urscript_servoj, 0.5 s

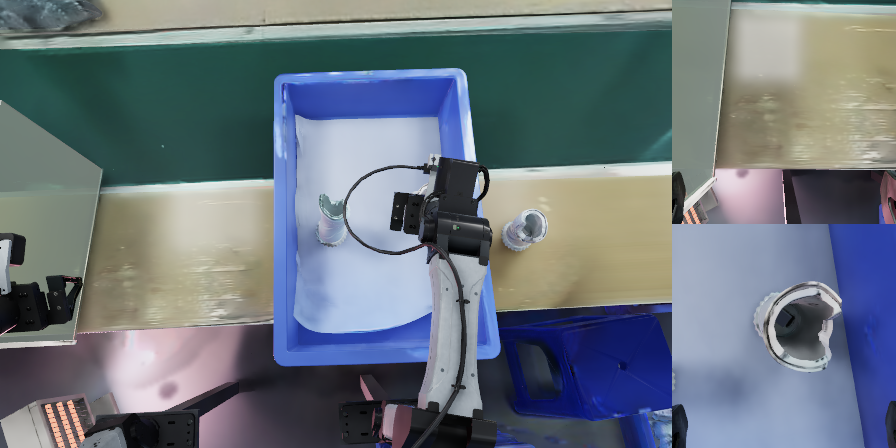R joints -12 97 90 -60 -1 -2, 391 -329 200, 40 -7 -91, -16 -99 0, 97. L joints 13 77 98 -85 6 10, 270 294 315, 46 -1 -89, 2 -100 2, 98. Camera 179 -148 965, 25 -1 -97, -5 -100 0
servoj([-0.2072, 1.6892, 1.5747, -1.0387, -0.0162, -0.0381]) # right
rq_move(2) # right
servoj([0.2282, 1.3382, 1.7165, -1.4829, 0.1125, 0.1807]) # left
rq_move(0) # left

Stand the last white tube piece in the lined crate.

servoj([-0.4225, 1.7576, 1.6230, -1.0564, -0.0217, -0.0496]) # right
rq_move(0) # right
